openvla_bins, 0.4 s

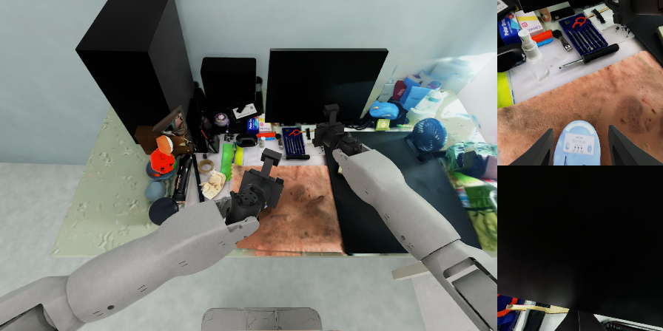R 253 -141 896, -19 -48 86, 98 -17 12, 0. L 57 35 683, 32 -29 90, 91 36 -21, 45. Base. Head 0 59. Camera 724, 0 -52 -85

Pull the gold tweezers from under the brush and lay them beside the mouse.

127 127 134 128 128 128 0 128 128 128 128 128 128 128 128 128 128 128 128
